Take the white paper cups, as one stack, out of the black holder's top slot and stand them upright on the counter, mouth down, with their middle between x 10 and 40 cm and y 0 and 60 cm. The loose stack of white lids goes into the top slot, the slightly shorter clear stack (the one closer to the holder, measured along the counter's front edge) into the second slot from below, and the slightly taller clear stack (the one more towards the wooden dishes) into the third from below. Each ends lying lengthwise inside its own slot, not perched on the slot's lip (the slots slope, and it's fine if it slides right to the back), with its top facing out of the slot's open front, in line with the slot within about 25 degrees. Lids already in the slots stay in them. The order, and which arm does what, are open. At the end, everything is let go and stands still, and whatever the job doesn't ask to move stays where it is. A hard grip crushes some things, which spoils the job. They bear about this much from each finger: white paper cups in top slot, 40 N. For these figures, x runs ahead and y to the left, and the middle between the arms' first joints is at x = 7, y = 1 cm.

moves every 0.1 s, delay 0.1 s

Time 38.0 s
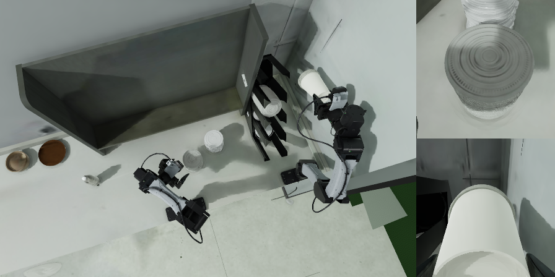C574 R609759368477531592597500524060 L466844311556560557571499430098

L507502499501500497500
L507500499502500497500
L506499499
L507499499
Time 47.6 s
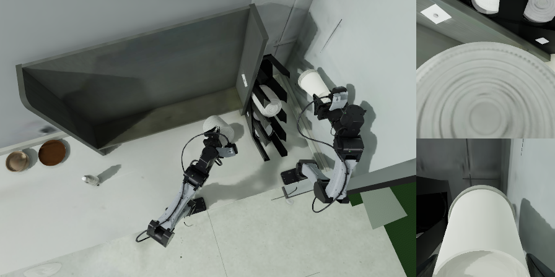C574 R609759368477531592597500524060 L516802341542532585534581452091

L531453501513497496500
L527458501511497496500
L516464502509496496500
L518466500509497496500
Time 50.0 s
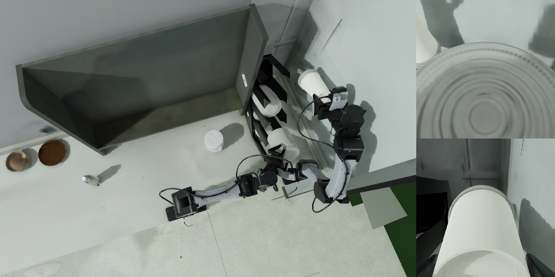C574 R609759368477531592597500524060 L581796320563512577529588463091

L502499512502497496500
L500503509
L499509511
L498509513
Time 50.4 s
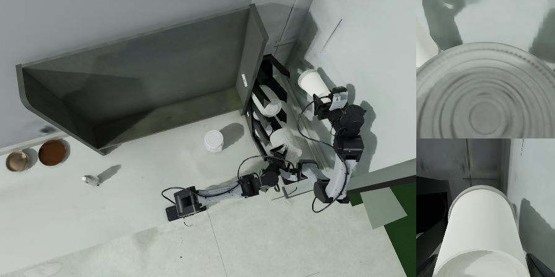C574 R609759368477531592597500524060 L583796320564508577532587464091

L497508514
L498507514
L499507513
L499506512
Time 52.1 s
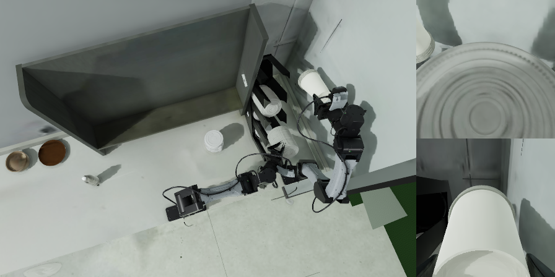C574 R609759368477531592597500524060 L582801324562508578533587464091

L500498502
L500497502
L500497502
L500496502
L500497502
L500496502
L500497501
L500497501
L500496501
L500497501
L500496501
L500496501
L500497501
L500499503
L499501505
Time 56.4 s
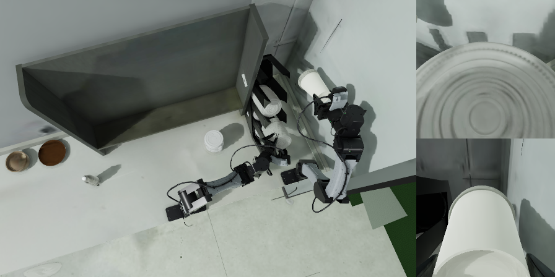C574 R609759368477531592597500524060 L578813338561508579534587465091

L499505507
L499505507499501500500
L499505507
L499506508
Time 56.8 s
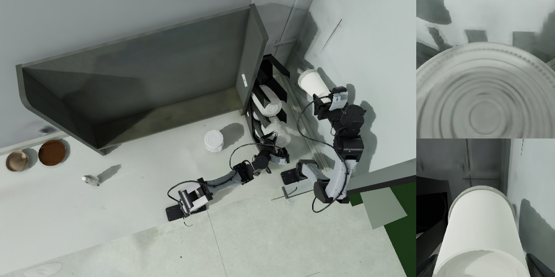C574 R609759368477531592597500524060 L578814339562508578534587465091

L498507509
L497507510
L496507511
L496504510
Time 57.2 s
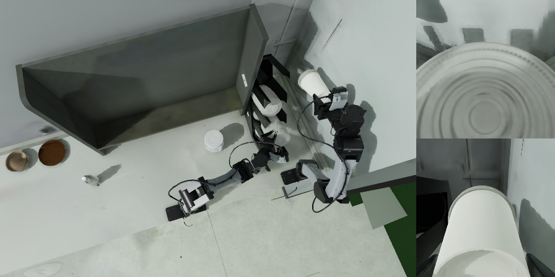C574 R609759368477531592597500524060 L578816342562509578533587464091

L497503508
L498501505
L499501503
hold
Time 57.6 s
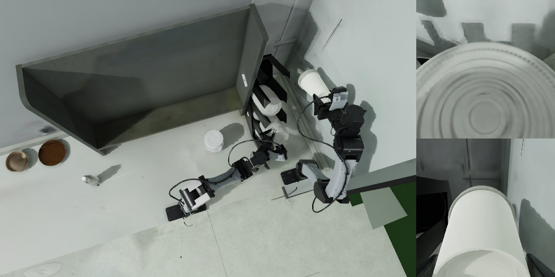C574 R609759368477531592597500524060 L577817344562509578533587464091

hold
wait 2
L500500501499499499514
L500500501499499499509
L500499501499499499505
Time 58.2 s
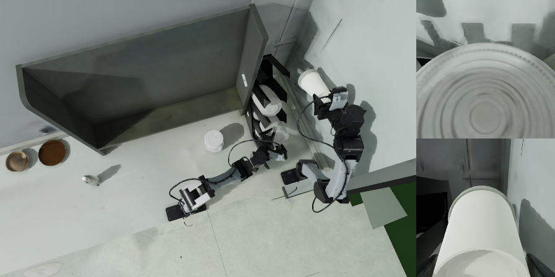C574 R609759368477531592597500524060 L577817344562509578533587464095

hold
hold
hold
hold
hold
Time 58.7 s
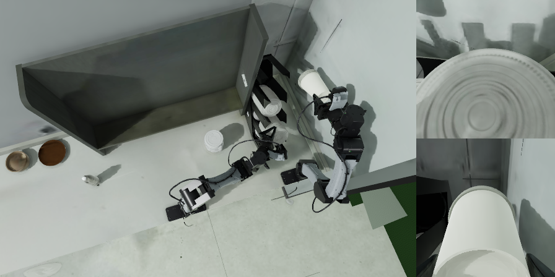C574 R609759368477531592597500524060 L577817344562509578533587463098

L501497497496500499500
L502495493492500498500
L503490490490500496500
L503485487489501494500
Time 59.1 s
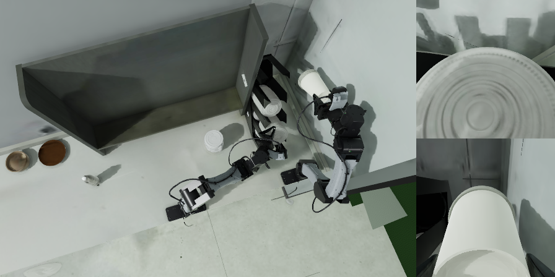C574 R609759368477531592597500524060 L576819344560515579533585459098

L496479477492501493500
L490475466495501493500
L479474463497501494500
L467479468498500496500
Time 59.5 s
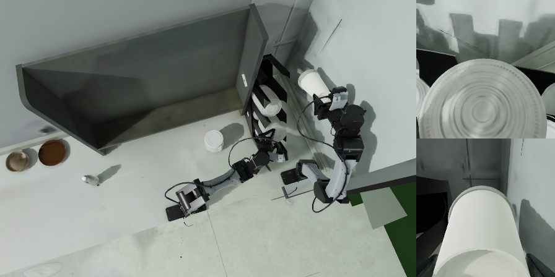C574 R609759368477531592597500524060 L575815338561520577535580451098

L460487489497498498500
L459493505496498499500
L461498515495498499500
L460504516493499500500
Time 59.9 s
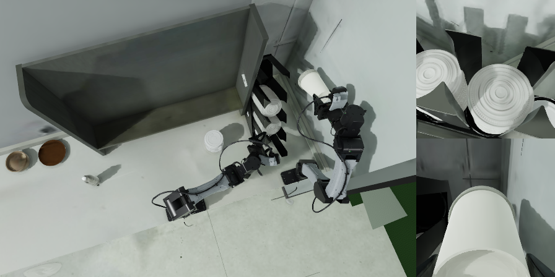C574 R609759368477531592597500524060 L563810336559521578538578450098

L462506513492501499500
L464506511492502499500
L465508508491503498500
L465512505490503499500
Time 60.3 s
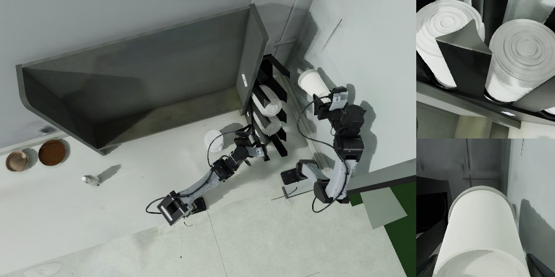C574 R609759368477531592597500524060 L549812344555528579541574446098

L465515503490503498500
L466516500489502498500
L466519498488502497500
L467519497488502497500
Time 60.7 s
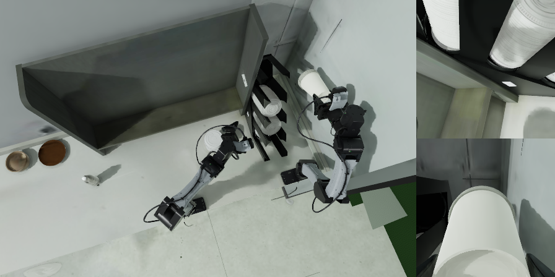C574 R609759368477531592597500524060 L535817348552537577543567439098

L467520495487502496500
L468521492486502495500
L469522490486502494500
L470522487485501493500
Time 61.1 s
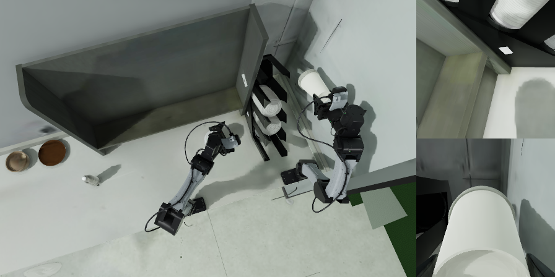C574 R609759368477531592597500524060 L521823350550546573548556432098

L471523485484501492500
L476519484486501491500
L476518482486500489500
L475519479484499488500
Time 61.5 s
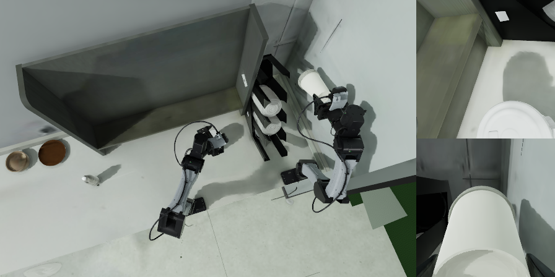C574 R609759368477531592597500524060 L508830348549555568555541427098

L482515481487500490500
L484513479488500487500
L483513476487499486500
L488511479490500488500
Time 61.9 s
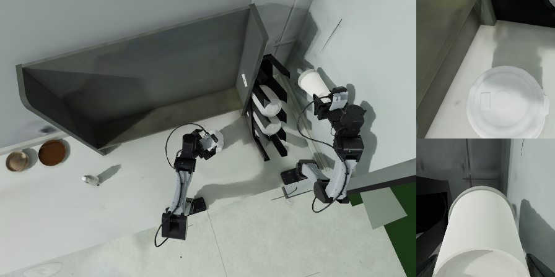C574 R609759368477531592597500524060 L498836344550560562563523426098

L493508480491500487500
L493508480491500487500
L492509480491499487500
L500509486494501490500
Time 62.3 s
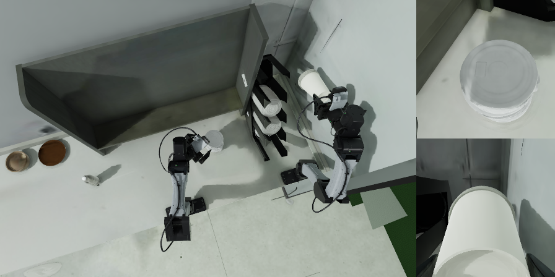C574 R609759368477531592597500524060 L492839340554561559569508428098

L507510491497502492500
L510511494498503495500
L509512495498502496500
L509512495498502497500
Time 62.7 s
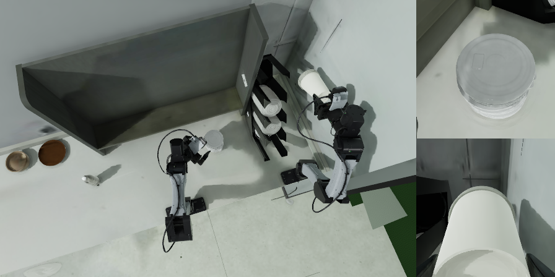C574 R609759368477531592597500524060 L491841339556559558571502430098

L508514495497502497500
L508514496497502497500
L508513495497503498500
L508510494497503498500
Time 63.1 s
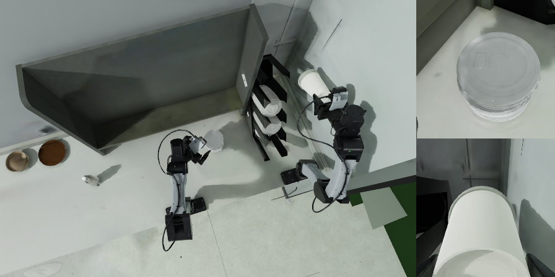C574 R609759368477531592597500524060 L491843340556558559572501430098

L507508494498503498500
L507506494498503498500
L507507493498503499500
L507506493498503499500
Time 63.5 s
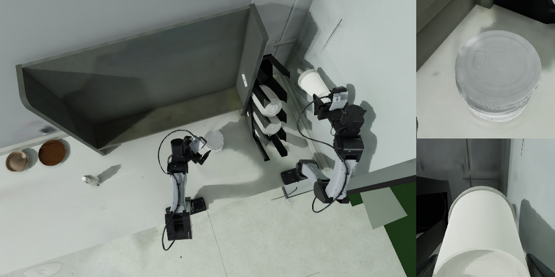C574 R609759368477531592597500524060 L492844340557558558572500430098

L507506493498503499500
L506506494498503499500
L506506494498503499500
L506506494498503499500
L506505494498503499500
L506505494498503499500
L505505494499503499500
L505505494499503499500
L505505494499503499500
L505504495499503499500
L505504495499503499500
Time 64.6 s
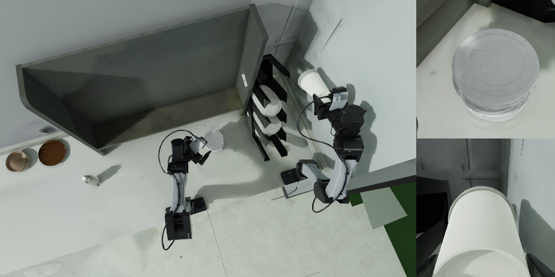C574 R609759368477531592597500524060 L492845339557558558572499430098

L504502496
L504502496
L504502496
L504502496
L504502496
L503502496
L503502496
L503502496
L503502496
L509512501
L514520506
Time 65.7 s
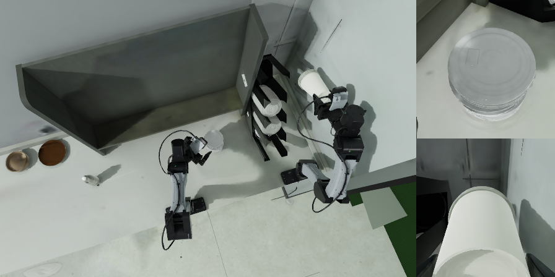C574 R609759368477531592597500524060 L493845339558558557571499429098

L517528510
L515531511497498500500
L513526512496496500500
L511520512496496501500
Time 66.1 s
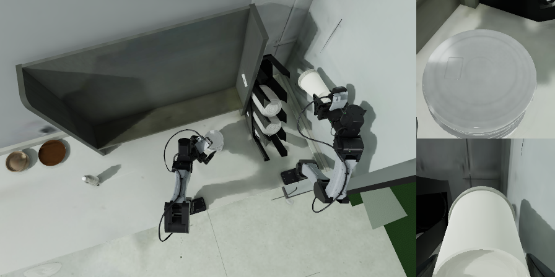C574 R609759368477531592597500524060 L500853342561556555567500426098

L509513513497495501500
L509509514498496501500
L508504515499496501500
L507501515500496500500
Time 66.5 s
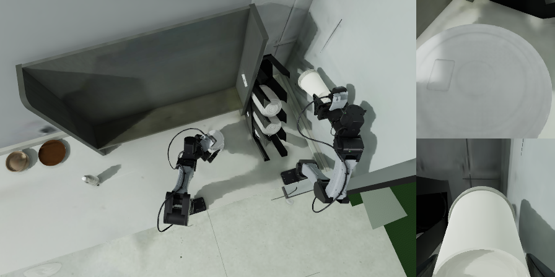C574 R609759368477531592597500524060 L504858345560559554568498427098

L506495516501497500500
L504492515502497500500
L504490515502497500500
L505489516503498500500
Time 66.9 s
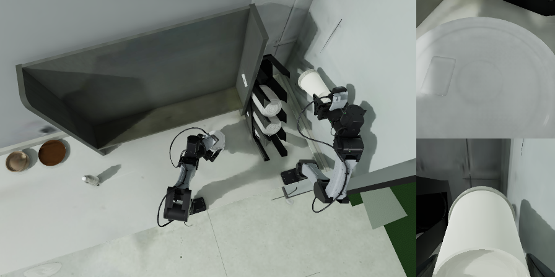C574 R609759368477531592597500524060 L506861346560560553569496427098

L506489518503498500500
L507489518504498500500
L505489516504498500500
L502490514503497500500
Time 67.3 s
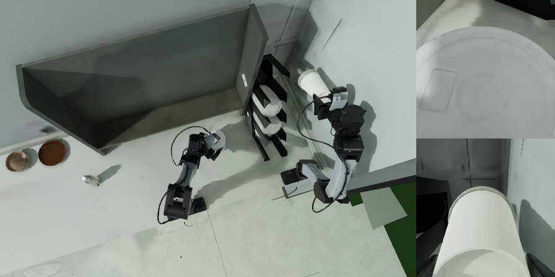C574 R609759368477531592597500524060 L508861348560560553568496427098

L501489513503497500500
L500489512503498500500
L500489512503498500500
L500489512504498500500
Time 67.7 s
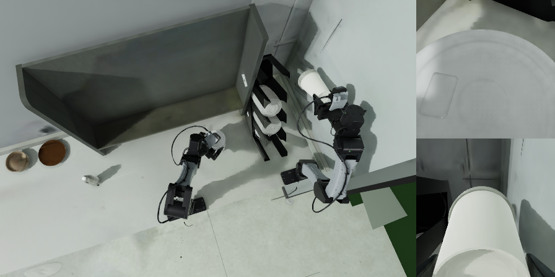C574 R609759368477531592597500524060 L508861348559560553569496428098

L500490511503498500500
L500490511503498500500
L500490511503498500500
L500490511503498500500
L500490511503498500500
L500490511503498500500
L500492509503498500500
L500496506
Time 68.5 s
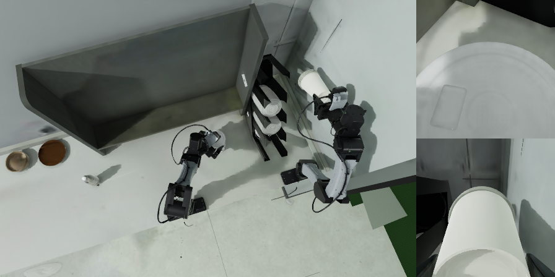C574 R609759368477531592597500524060 L508859350559559555569497428098

L499498503
L499499503
L499498502
L499498502
L499498502
L499498502
L499498502
L500498502
L499498502
L500498502
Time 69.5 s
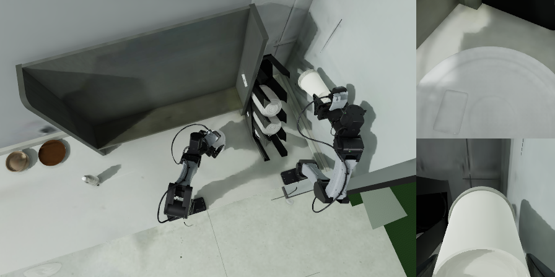C574 R609759368477531592597500524060 L508859351559559556570498429098

L500498502
L500498502
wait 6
L500501500500500500495
L500501500500500500495
L500501499499500500490
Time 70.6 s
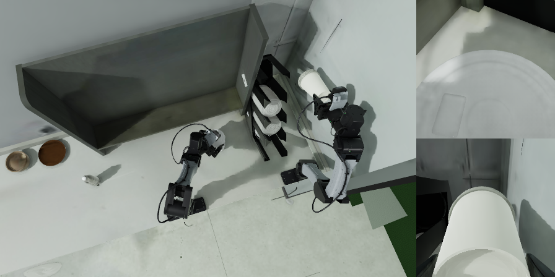C574 R609759368477531592597500524060 L508858351558558556570499429095

L500501499499500500490
L500501499499500500490
L500501499499500500490
L500501499499500500490
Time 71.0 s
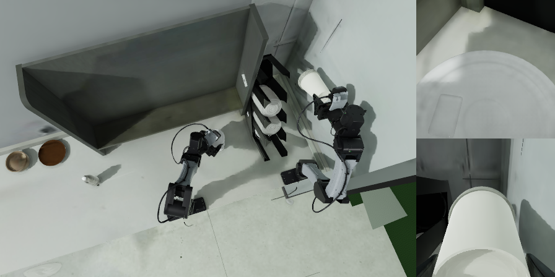C574 R609759368477531592597500524060 L508858351558558556570499429086

L500501499499501500495
L500501499499501500495
L500501499500501500495
L500501498500501500505
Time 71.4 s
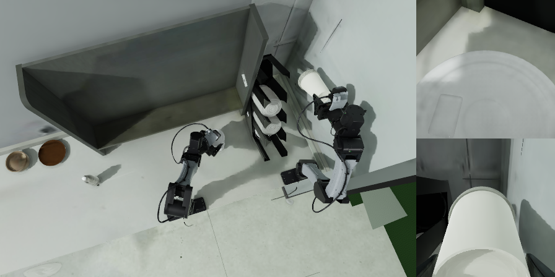C574 R609759368477531592597500524060 L508858352558559556570498429086

L500501498
L500501498
L501501498
L501501498
L500501498
L500501498
L500487498
L500474498
L505456495505500501500
L511439494512500501500
L517427491517499502500
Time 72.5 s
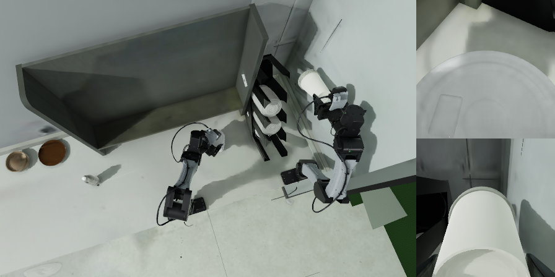C574 R609759368477531592597500524060 L509853350557562554570497429086

L519426489518498503500
L518429487518497504500
L517430488518496504500
L516430489519495504500
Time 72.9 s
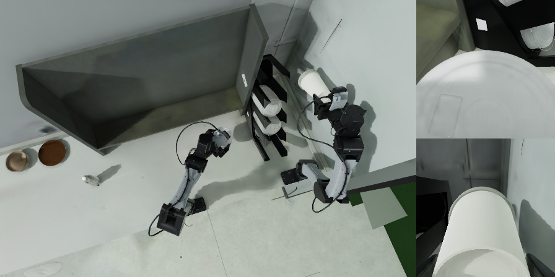C574 R609759368477531592597500524060 L518831345557554562568512428086

L515429490519494504500
L515430491519493504500
L515430492519493504500
L516431494520493504500
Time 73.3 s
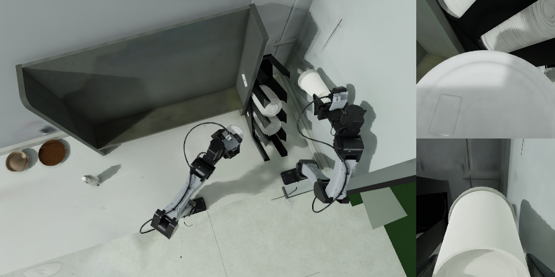C574 R609759368477531592597500524060 L528810341555544571567528431086

L517433497520493505500
L520439500519493506500
L522442502518493507500
L525443505518494507500
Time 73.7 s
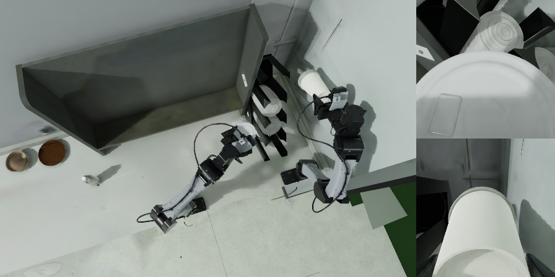C574 R609759368477531592597500524060 L538787338553530579567542439086

L527443507519494507500
L530446511519495507500
L532448513520495507500
L535451517519496507500
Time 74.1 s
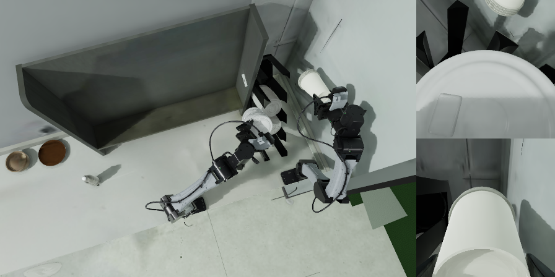C574 R609759368477531592597500524060 L552769340551517584566555449086

L538455519519497507500
L535463519517497506500
L531471517514498506500
L525477515512498505500
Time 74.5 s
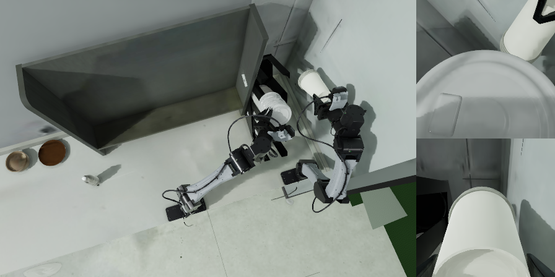C574 R609759368477531592597500524060 L566756347550503587565565461086

L515482509509499504500
L509490511507499503500
L507495513506499502500
L508498514506500502500
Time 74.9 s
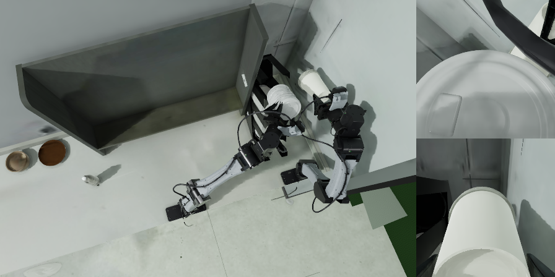C574 R609759368477531592597500524060 L573752352549497587563570467086

L505501511504500503500
L500503510503500503500
L496501509
L495502508
